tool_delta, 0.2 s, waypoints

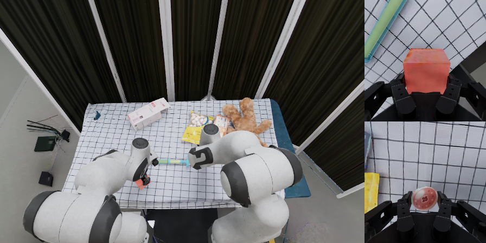R 130 1131 495, 0 100 0, 1 0 -100, 46. L -228 1109 372, -15 98 -14, 67 0 -74, 65. Camera 1211, 0 83 56, 100 0 0

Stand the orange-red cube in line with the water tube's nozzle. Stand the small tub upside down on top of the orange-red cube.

R500500500500500500460 L489465502498500488460
